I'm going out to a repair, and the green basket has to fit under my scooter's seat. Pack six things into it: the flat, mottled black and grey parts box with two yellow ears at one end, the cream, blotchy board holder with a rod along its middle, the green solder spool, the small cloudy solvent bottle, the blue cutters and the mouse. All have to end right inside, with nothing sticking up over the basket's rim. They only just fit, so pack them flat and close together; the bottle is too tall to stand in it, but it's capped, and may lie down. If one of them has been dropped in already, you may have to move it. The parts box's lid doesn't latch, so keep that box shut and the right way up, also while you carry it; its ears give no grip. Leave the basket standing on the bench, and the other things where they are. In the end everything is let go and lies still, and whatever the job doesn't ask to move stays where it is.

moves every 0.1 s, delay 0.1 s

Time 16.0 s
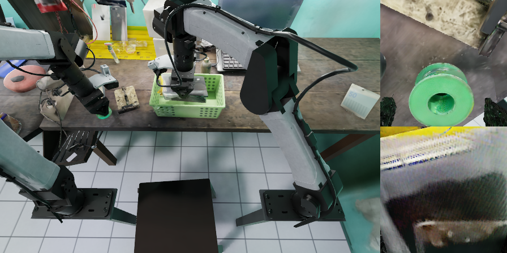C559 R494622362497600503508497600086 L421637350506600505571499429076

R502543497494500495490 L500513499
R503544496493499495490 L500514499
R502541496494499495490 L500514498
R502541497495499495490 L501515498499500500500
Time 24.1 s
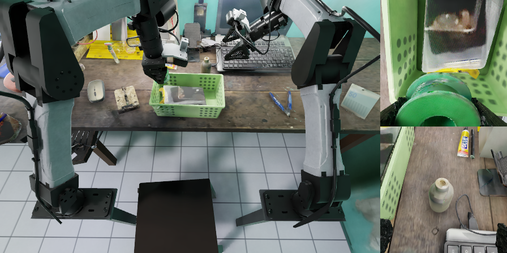C559 R531612398423563505501494600091 L476616367507600502503502400055

R504523498492499507500 L506498494497504500490
R505524498492499507500 L506498494497505500490
R505524499492499507500 L505499494497505500490
R505523500492499507500 L503497493497504499490
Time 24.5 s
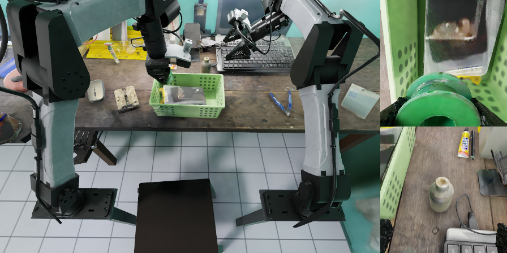C559 R532612398422562504501495600091 L479618367507600502500502400055

R504523498492500506500 L501496492497503499490
R503524496491500505500 L500495492497502499490
R502524495491500505500 L500494492497501499490
R502521496492500505500 L500494492497501499490
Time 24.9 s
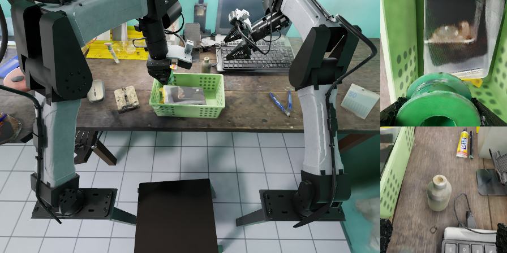C559 R532612399421561504501495600091 L479618367507600502498502400055

R502522496492500505500 L500495492497501499490
R502522496492500504500 L500495492497501499490
R502521496493500503500 L500495493497501499490
R501513497495500502500 L500495494
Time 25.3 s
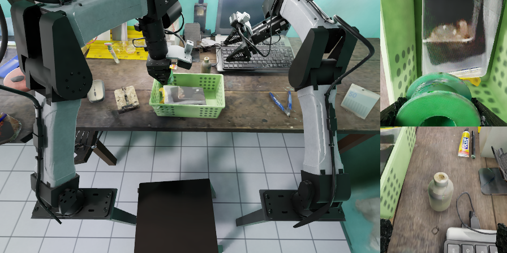C559 R533616398419558501501499600091 L479618367507600501498501400055

R499503498 L501496496
R499496500 L501498497
R499495500 L500498499
R500496501 L500498500
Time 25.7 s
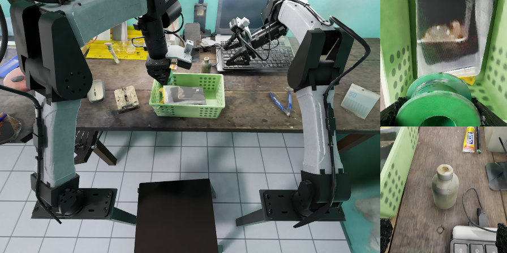C559 R533619397418557499501503600091 L479617365507600499497499400055

R500496501
R500496501
R500496501
R500496502
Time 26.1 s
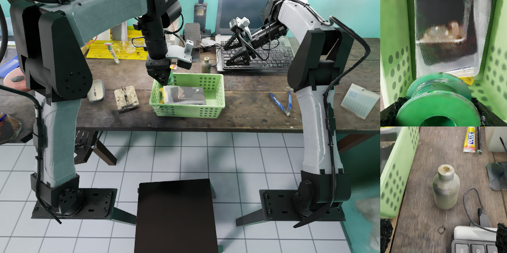C559 R533618397418557499501503600091 L479617365508600498497499400055

R500497502
R500497501
hold
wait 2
R498502501501500499478 L500503502
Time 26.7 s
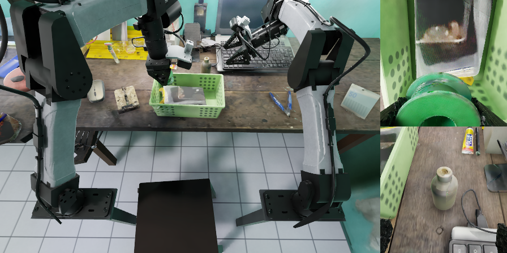C559 R533618398418557500501502600091 L479617365508600498497499400055

R496503502501500499478 L499508504502500500490
R491505503502501498488 L498515505
R488506505504502498500 L497521505
R479509506505503497500 L497523506502501499490
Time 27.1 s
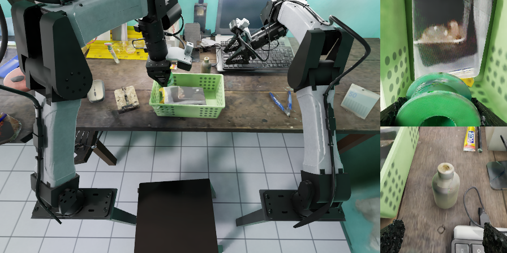C559 R533621397418557498501505600070 L479619365507600497496497400055

R470502511509504496500 L498522508503501499490
R466497513511504495500 L499518509504501498490
R470495514511504495500 L499515509504500498490
R477496514509504495500 L499513508503500499490
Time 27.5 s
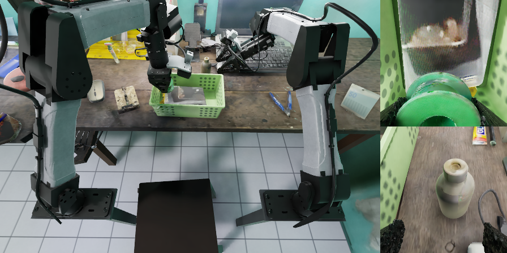C559 R525628394419558497502507600070 L479626364506600496495496400055

R484497514507505496500 L498510508503499499490
R488496513506504496500 L498510507503499499490
R489495511506503497500 L497512505
R489494510506503497500 L496512505
